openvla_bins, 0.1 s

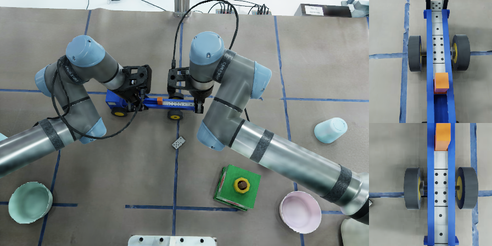R 47 -64 828, -1 34 94, 5 -94 34, 22. L -139 -70 840, 33 33 88, -4 94 -34, 33. Camera 807, 1 -35 -94

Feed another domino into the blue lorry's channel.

128 128 128 128 128 128 106 128 128 128 128 128 128 0
